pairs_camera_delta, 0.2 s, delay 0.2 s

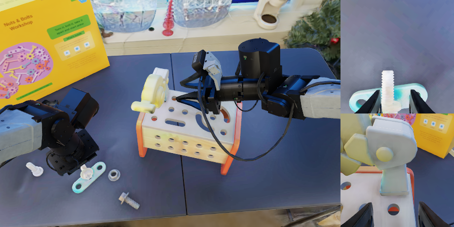R 33 -55 571, -91 1 41, 21 -84 50, 46. L -233 126 614, -9 45 89, 75 -55 36, 29. Camera 631, 1 -56 -83

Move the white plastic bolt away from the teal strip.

R: position x=+0 y=+0 z=+0 grip=-1 | L: position x=-7 y=+21 z=+16 rotation rx=-1.9 ry=-0.2 rz=+0.8
